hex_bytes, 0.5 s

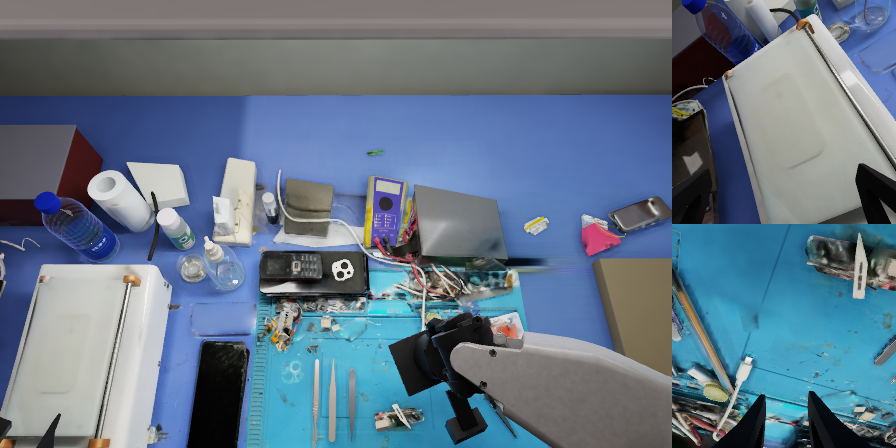R 120 672 102, -8 99 13, -93 -3 -37, 26. L -368 556 25, -1 64 77, 84 42 -34, 89. Camera 743, 0 91 42, 100 0 0

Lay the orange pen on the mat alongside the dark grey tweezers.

7EB5D68207D075A5DBB54800800800800800800029
